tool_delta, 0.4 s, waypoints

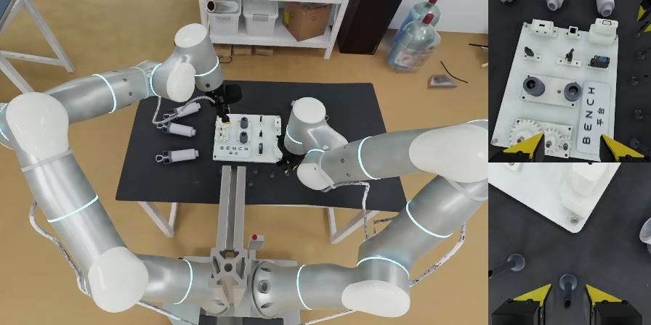R 208 987 534, 0 100 0, 88 0 47, 27. L -46 855 692, 25 97 0, 7 -1 -100, 48. Camera 1034, 2 87 49, 100 -3 0

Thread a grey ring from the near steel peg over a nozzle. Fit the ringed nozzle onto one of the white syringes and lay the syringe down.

R500502462500500500506 L517501514504484484501
